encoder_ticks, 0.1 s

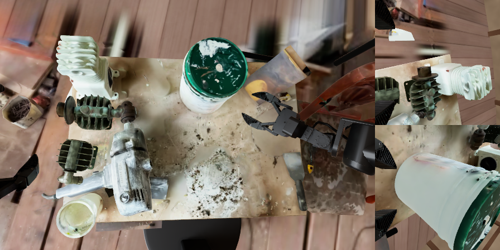R joints -87 -51 134 -100 -48 -10 -14, 484 -101 111, 55 63 -54, 83 -38 40, 64. L joints -25 128 -72 -119 93 -8 -14, 330 535 255, 65 -14 -74, -21 -98 0, 105. Camera 288 199 859, 17 -12 -98, -1 -99 12
1056,1470,3576,908,1497,1929,1887,64,1765,3500,1229,698,3102,1960,1888,105

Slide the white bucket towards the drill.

1094,1511,3567,973,1507,1900,1892,63,1765,3500,1229,698,3102,1960,1888,105
